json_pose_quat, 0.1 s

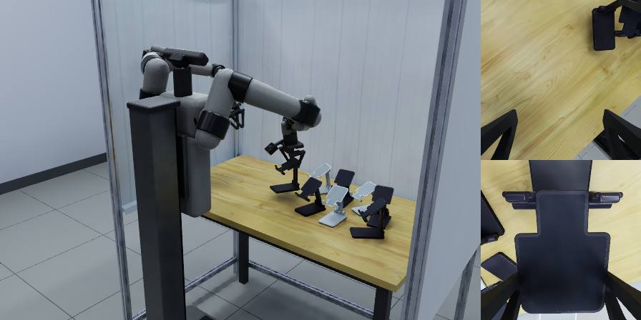R 468 -119 146, 15 -8 -99, 47 88 0, 67. L 437 146 260, 8 -45 -89, -51 -78 35, 77. Camera -1053 -1133 821, 71 61 -34, 65 -76 0
{"right": {"position": [0.468, -0.119, 0.146], "rotation": [0.082, 0.242, 0.967, -0.021], "gripper": 0.067}, "left": {"position": [0.437, 0.146, 0.260], "rotation": [0.214, 0.939, -0.249, 0.101], "gripper": 0.077}}

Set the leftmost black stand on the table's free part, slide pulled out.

{"right": {"position": [0.468, -0.105, 0.156], "rotation": [0.088, 0.217, 0.972, -0.018], "gripper": 0.052}, "left": {"position": [0.444, 0.143, 0.249], "rotation": [0.253, 0.935, -0.230, 0.099], "gripper": 0.069}}
